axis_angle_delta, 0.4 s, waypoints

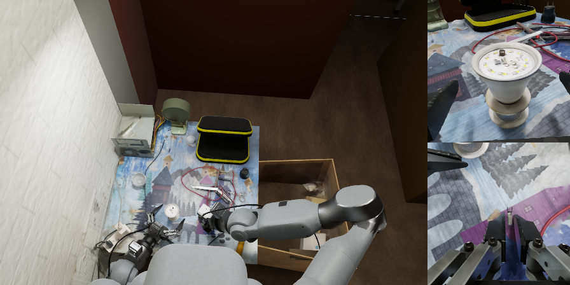R 345 27 13, 25 44 -86, 86 -50 0, 13. L 361 133 39, 84 -45 -30, -47 -88 0, 99. Camera 9 -17 1295, 47 1 -88, 7 -100 2

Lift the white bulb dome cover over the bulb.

right position: 0.1 0.0 3.0; rotation: 0.02 -0.74 -0.67 0.1; gripper: 1.4
left position: 0.0 0.0 0.0; gripper: 10.0
